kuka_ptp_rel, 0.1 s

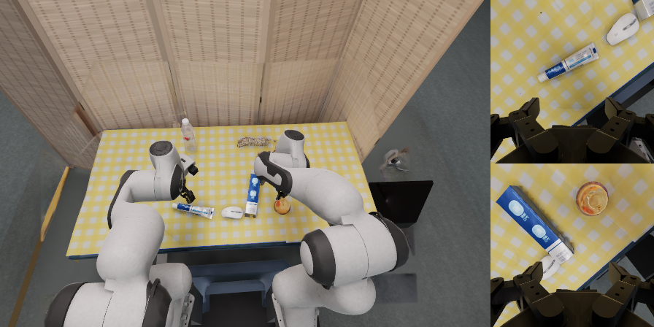R joints 15 -15 -7 -148 11 126 5, 383 -163 200, -15 16 -98, -75 -66 0, 85. L joints 8 -33 -15 -158 -11 126 -5, 349 201 242, 1 -1 -100, -62 -78 1, 85. Camera -147 -16 1242, 54 -4 -84, -3 -100 2

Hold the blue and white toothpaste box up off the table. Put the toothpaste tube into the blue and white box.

R: PTP_REL {A1 0.45, A2 2.94, A3 0.18, A4 1.86, A5 0.68, A6 -0.49, A7 -3.38}
L: PTP_REL {A1 0.63, A2 0.67, A3 -1.43, A4 -0.34, A5 -0.75, A6 1.45, A7 -4.25}
